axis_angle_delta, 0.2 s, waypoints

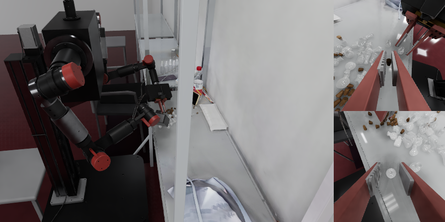R 345 13 32, 32 59 -74, 88 -48 0, 30. L 375 84 67, 14 -80 -58, -95 -27 14, 7. Camera 218 -1068 844, 13 82 -56, 99 -15 0

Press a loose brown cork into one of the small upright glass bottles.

right position: 0.0 0.0 -0.1; rotation: 0.89 -0.45 0.00 6.8; gripper: 4.0
left position: -0.5 -1.2 0.1; rotation: -0.79 -0.57 -0.24 4.4; gripper: 0.1
